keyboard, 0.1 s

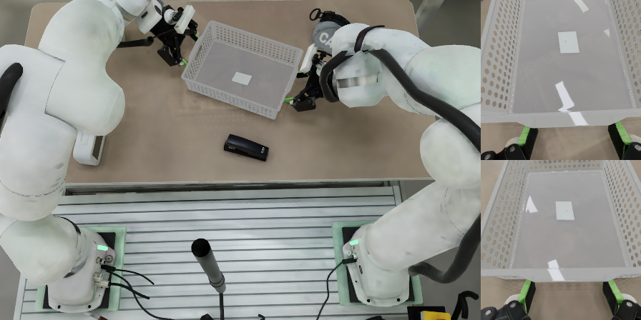R 141 1049 613, -70 65 28, 37 0 93, 82. L -128 1050 720, 63 73 -26, -38 0 -93, 82. Camera 1085, 0 94 35, 100 0 0

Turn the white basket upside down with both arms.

R> a2 r1 w1 L> d2 r1 s1
